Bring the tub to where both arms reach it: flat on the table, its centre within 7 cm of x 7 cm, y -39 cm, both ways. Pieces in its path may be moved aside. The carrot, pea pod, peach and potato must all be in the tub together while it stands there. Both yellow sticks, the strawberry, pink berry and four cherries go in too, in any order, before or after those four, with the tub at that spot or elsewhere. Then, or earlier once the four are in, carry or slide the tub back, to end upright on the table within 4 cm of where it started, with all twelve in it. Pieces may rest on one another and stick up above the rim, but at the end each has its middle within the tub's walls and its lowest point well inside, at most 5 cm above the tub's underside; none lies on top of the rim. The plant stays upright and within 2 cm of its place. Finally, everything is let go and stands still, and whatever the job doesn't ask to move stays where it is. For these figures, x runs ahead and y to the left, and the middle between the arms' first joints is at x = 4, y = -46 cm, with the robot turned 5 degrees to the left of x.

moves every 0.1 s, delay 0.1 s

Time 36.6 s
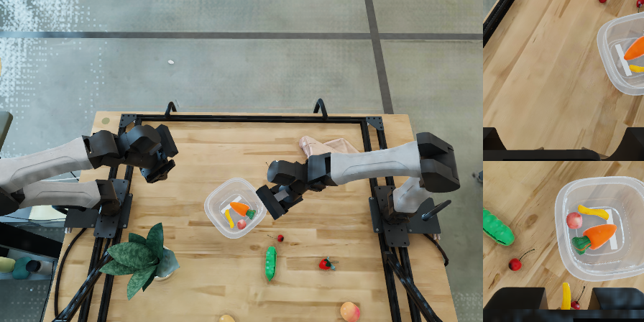C565 R523738323459590483448492585009 L434728344546586521543499409044

R432491518496530496491
R436501520496528496491
R454522520496524492491
R470539520497521489491
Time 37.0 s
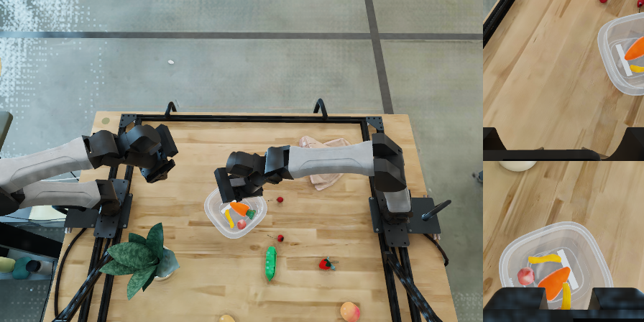C565 R495736328453588491472495596009 L434728344546586521543500410044

R492548518497515486491
R504548514498510485491
R507535509499505489491
R504522505500503493491
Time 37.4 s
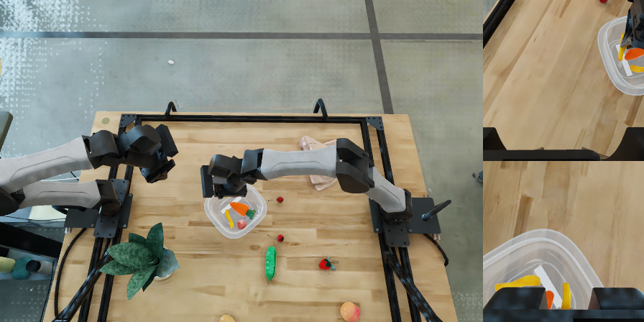C565 R489752333462592494486500599009 L434728344546586521543500410044

R501508503500502496491
R499500503
R499497503
R502499502
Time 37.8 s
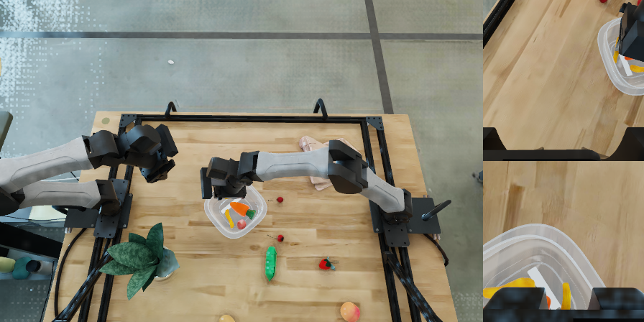C565 R489756333465593494487501599009 L434728344546586521543500410044

R503500502
R504500502
R503500502
R504501502
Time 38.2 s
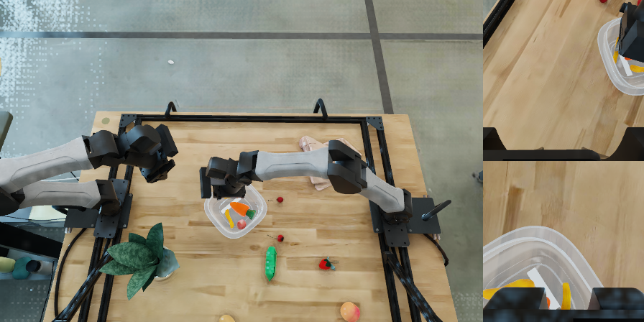C565 R489755333465594495488501599009 L434728344546586521543500410044

R503501502
R502501501
hold
hold
